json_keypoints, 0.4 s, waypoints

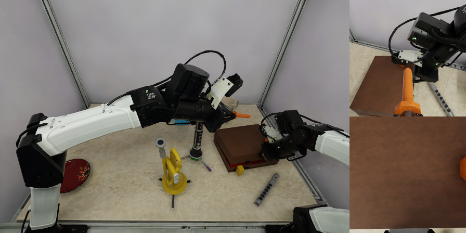R 255 -361 104, 41 8 -91, 18 -98 0, 30. L 208 -153 352, 32 -87 -38, -94 -35 0, 9. Camera -170 7 659, 77 0 -64, 0 -100 0
{"right": {"points": [205.8, -370.9, 213.1, 250.6, -336.9, 104.1, 259.7, -386.1, 104.0]}, "left": {"points": [169.8, -49.2, 397.5, 194.5, -158.4, 351.7, 222.1, -148.2, 351.7]}}

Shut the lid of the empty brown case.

{"right": {"points": [204.0, -372.8, 194.9, 244.7, -340.0, 84.3, 253.7, -386.8, 84.0]}, "left": {"points": [169.6, -49.4, 397.6, 197.7, -157.2, 351.6, 218.9, -149.3, 351.7]}}
